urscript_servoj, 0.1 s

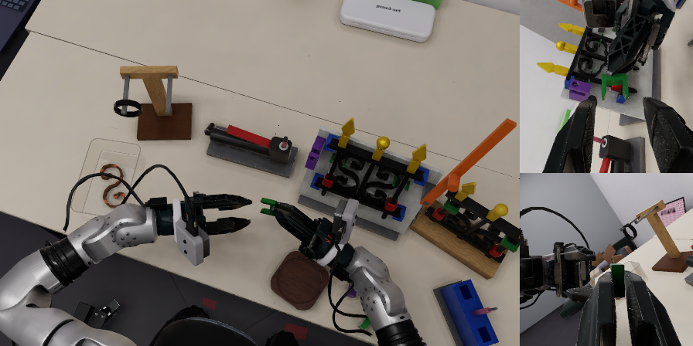R joints -40 -44 41 2 88 8 40, 297 8 167, 27 93 23, 82 -10 -56, 9. L joints -18 69 -22 -22 -11 -23 -21, 273 61 171, 44 -89 -14, -55 -15 -82, 36. Camera 75 -34 922, 34 12 -93, 32 -95 0
servoj([-0.6942, -0.7644, 0.7178, 0.0263, 1.5286, 0.1415, 0.7036]) # right
rq_move(226) # right
servoj([-0.3151, 1.2129, -0.3865, -0.3776, -0.1991, -0.3985, -0.3595]) # left
rq_move(143) # left

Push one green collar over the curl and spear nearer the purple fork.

servoj([-0.7446, -0.8393, 0.7236, -0.0066, 1.4459, 0.1499, 0.6875]) # right
rq_move(255) # right
servoj([-0.2835, 1.2382, -0.3568, -0.3676, -0.2207, -0.4303, -0.3516]) # left
